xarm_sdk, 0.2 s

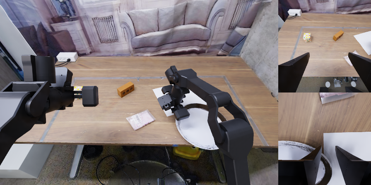R 464 -131 49, 11 3 -99, 95 30 12, 30. L 355 249 281, 75 -1 -66, 0 -100 1, 86. Camera 20 22 644, 69 2 -73, 1 -100 -2
right.set_servo_cartesian([463.5, -131.4, 49.3, 173.4, 0.3, 107.7])
right.set_gripper_position(297)
left.set_servo_cartesian([355.5, 248.9, 281.1, 179.0, -48.4, 0.6])
left.set_gripper_position(850)

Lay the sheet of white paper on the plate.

right.set_servo_cartesian([463.9, -132.3, 49.4, 173.6, 0.6, 107.3])
right.set_gripper_position(307)
